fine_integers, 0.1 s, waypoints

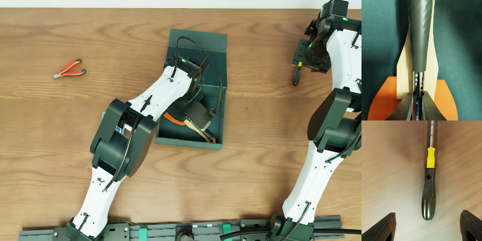R 490 -386 82, 13 -5 -99, -35 -94 0, 55. L 349 -11 28, -12 -10 -99, -73 69 2, 8. Camera 44 40 912, 31 -4 -95, -3 -100 3
49005,-38580,8231,30622,-5503,2145,5513,34853,-1085,2756,11855,-27506,667,779

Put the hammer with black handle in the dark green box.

48921,-38577,8165,30650,-5415,2181,5534,35338,-1600,3756,11904,-27385,732,3000
